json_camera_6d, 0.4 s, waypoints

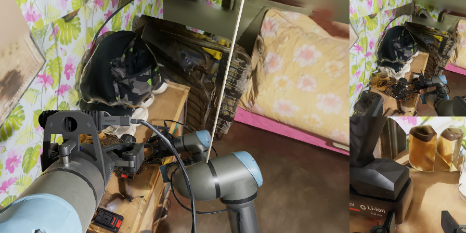R -153 168 1409, -93 23 28, -5 -85 52, 62. L -126 44 557, 0 -24 97, 100 0 0, 87. Camera 1313, 0 -52 -85
{"right": {"position": [-0.153, 0.168, 1.409], "rotation": [-0.362, -0.472, -0.803, -0.051, -0.851, 0.523], "gripper": 0.062}, "left": {"position": [-0.126, 0.044, 0.557], "rotation": [0.003, -0.971, -0.238, 1.000, 0.003, 0.003], "gripper": 0.087}}

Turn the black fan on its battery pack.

{"right": {"position": [-0.156, 0.168, 1.410], "rotation": [-0.363, -0.477, -0.801, -0.040, -0.850, 0.525], "gripper": 0.061}, "left": {"position": [-0.126, 0.044, 0.557], "rotation": [0.003, -0.971, -0.239, 1.000, 0.002, 0.003], "gripper": 0.087}}
